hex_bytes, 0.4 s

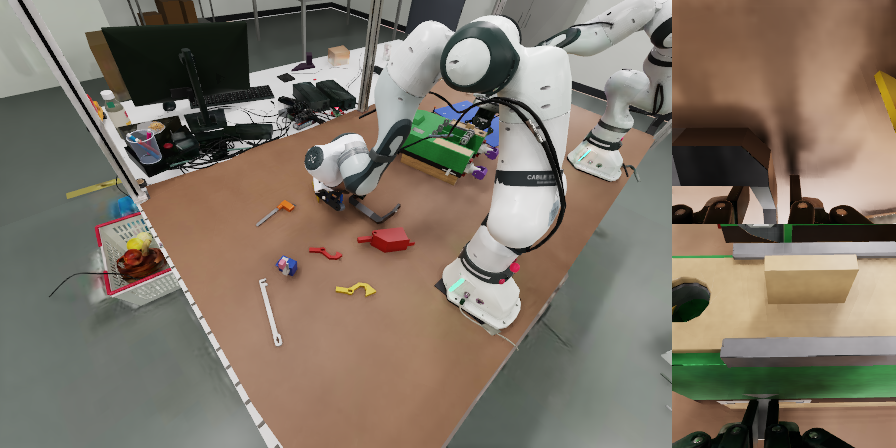R 656 681 1155, -33 82 -47, -81 0 58, 10. L 136 735 834, 46 76 46, -71 0 71, 32. Camera 752, 5 74 67, 100 -7 0

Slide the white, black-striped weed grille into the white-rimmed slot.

7E37FB7688057F47FDB5B78580677C800800800FF7
